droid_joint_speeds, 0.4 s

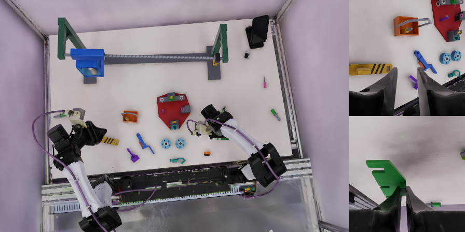R joints 29 88 50 -57 8 -52, 194 -252 49, -3 -17 -99, 99 -13 0, 8. L joints 26 60 50 -50 45 13, 240 293 184, 62 -48 -61, -19 -86 48, 27. Camera 40 21 1391, 19 -3 -98, -10 -99 1

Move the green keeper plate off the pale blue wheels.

[0.01, 0.06, -0.08, 0.14, 0.00, 0.01, 1.00, 0.00, 0.00, 0.00, 0.00, 0.00, 0.00, 0.68]
